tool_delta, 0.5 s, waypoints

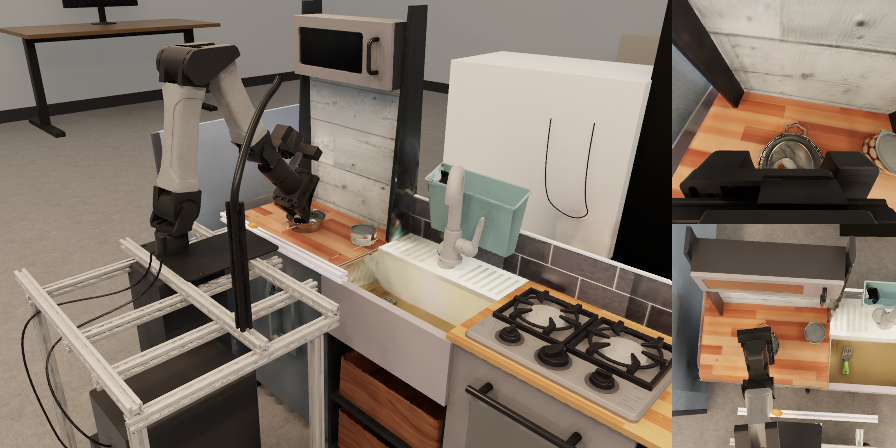R -89 551 1289, 42 72 55, 80 0 -61, 31. Camera 679, 0 40 92, 100 0 0

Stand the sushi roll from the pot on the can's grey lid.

R574534444476508525489
